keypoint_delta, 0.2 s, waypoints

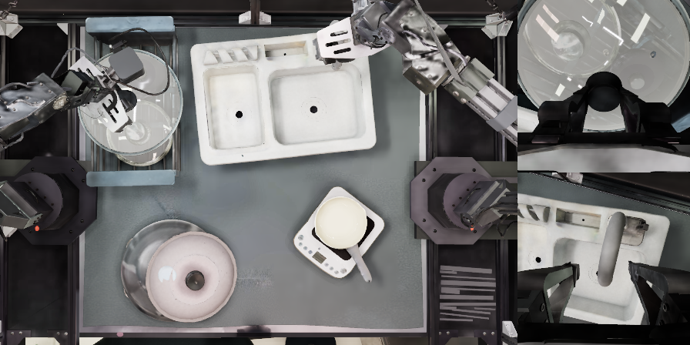R 155 750 243, -19 97 17, 95 14 26, 54. L -270 826 170, 21 97 15, -58 0 82, 31. Camera 959, 1 100 2, 100 -1 0

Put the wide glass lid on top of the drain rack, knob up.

R500499499495498499504500502 L500500500518499476482499526
